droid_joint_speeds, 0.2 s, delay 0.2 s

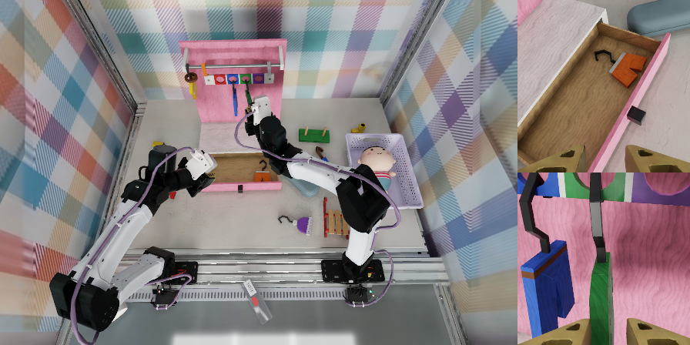R joints 42 105 74 28 25 0, 463 13 287, 96 29 -5, 29 -96 3, 17. L joints -18 55 48 -32 25 33, 260 150 224, 53 -61 -58, -82 -55 -18, 20. Camera -161 1 954, 50 0 -87, -1 -100 -1

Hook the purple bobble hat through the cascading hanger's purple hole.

[-0.16, -0.35, -0.07, -0.37, -0.31, -0.09, 0.83, -0.31, 0.19, 0.09, -0.06, -0.19, 0.01, 0.79]
